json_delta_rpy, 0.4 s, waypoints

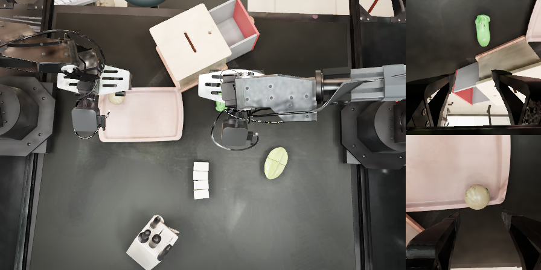R -65 -216 80, 0 1 -100, 1 -100 -1, 53. L -81 80 144, -38 1 -92, 0 -100 -1, 52. Camera 130 13 766, -14 0 -99, -3 100 1

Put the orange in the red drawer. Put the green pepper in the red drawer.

{"right": {"position": {"x": 1.0, "y": 0.1, "z": -0.5}, "rotation": {"roll": -0.1, "pitch": 0.0, "yaw": -0.3}}, "left": {"position": {"x": 34.8, "y": -15.4, "z": -79.6}, "rotation": {"roll": -0.6, "pitch": 9.3, "yaw": 9.7}, "grip": 1.00}}
